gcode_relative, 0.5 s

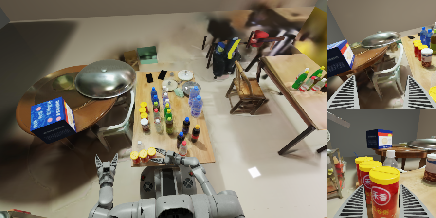R 444 107 81, 38 89 -24, 92 -39 -1, 82. L 382 406 270, 90 23 -36, 13 -95 -27, 118. Camera -74 28 1301, 62 -3 -78, -7 -100 -3

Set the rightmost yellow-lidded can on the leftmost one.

T1 G91 G1 X2.9 Y5.3 Z-2.6 A0.1 B-0.1 C-0.2 S63.5
